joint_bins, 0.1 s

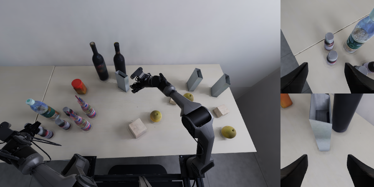R joints 28 121 -94 34 31 -46, 464 20 155, 43 55 -71, 79 -62 0, 67. L joints 60 52 -41 0 45 2, 124 515 237, 34 55 -76, 85 -52 0, 64. Camera -3 9 861, 48 -3 -88, -1 -100 2

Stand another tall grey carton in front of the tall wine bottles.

119 117 141 128 125 129 173 128 128 128 128 128 128 167
